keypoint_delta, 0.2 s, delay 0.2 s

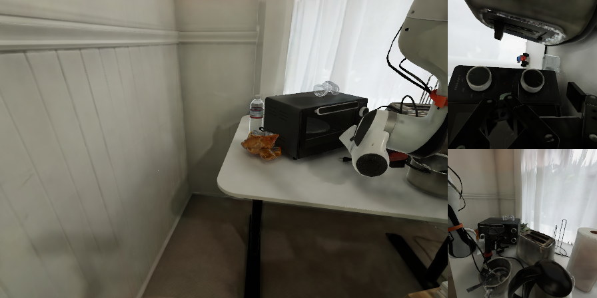R 547 347 783, 48 15 86, 10 97 -23, 67. Camera 416, 0 45 89, 100 1 0

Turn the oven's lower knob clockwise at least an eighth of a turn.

R501502504498487500498498506
